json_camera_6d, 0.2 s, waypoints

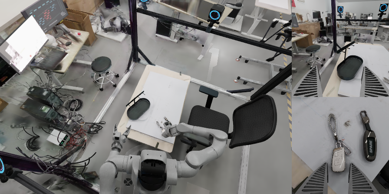R 193 370 1505, -9 33 94, 93 -31 20, 60. L -195 244 1299, 10 -60 79, 99 11 -4, 119. Camera 1500, 2 -51 -86
{"right": {"position": [0.193, 0.370, 1.505], "rotation": [-0.353, -0.894, 0.275, 0.931, -0.307, 0.196], "gripper": 0.060}, "left": {"position": [-0.195, 0.244, 1.299], "rotation": [0.062, -0.791, -0.609, 0.994, 0.107, -0.038], "gripper": 0.119}}

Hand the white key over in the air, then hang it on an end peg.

{"right": {"position": [0.193, 0.371, 1.507], "rotation": [-0.348, -0.899, 0.265, 0.933, -0.304, 0.193], "gripper": 0.019}, "left": {"position": [-0.195, 0.244, 1.299], "rotation": [0.062, -0.791, -0.609, 0.994, 0.107, -0.038], "gripper": 0.119}}
